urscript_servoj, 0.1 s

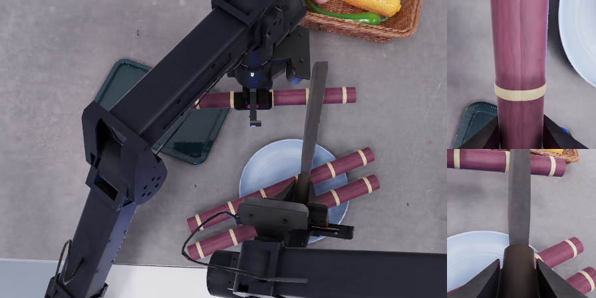R joints 81 103 67 -68 66 92, 197 -50 143, 87 -24 -43, -15 -96 24, 26. L joints -39 134 133 -88 -1 51, 363 33 121, -1 1 -100, -100 -3 1, 28. Camera -13 11 852, 36 9 -93, 5 -100 -7
servoj([1.4160, 1.7973, 1.1649, -1.1950, 1.1436, 1.6046]) # right
rq_move(181) # right
servoj([-0.6752, 2.3470, 2.3147, -1.5360, -0.0136, 0.8884]) # left
rq_move(174) # left

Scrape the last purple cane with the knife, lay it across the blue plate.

servoj([1.3828, 1.8372, 1.1925, -1.4133, 1.0543, 1.8636]) # right
rq_move(255) # right
servoj([-0.6725, 2.3407, 2.3071, -1.5323, -0.0169, 0.8902]) # left
rq_move(255) # left
